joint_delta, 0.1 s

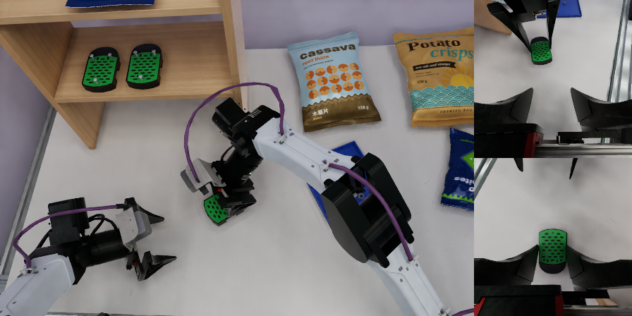R joints 42 142 118 -60 -45 -79, 301 96 36, -42 58 -70, 83 56 -3, 60. L joints 12 69 18 -15 64 64, 210 208 59, 37 -84 -39, -92 -40 -1, 83. Camera -14 -12 852, 46 9 -88, 4 -100 -8

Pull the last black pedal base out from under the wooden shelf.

R500500500500500500459 L502502501487507498501
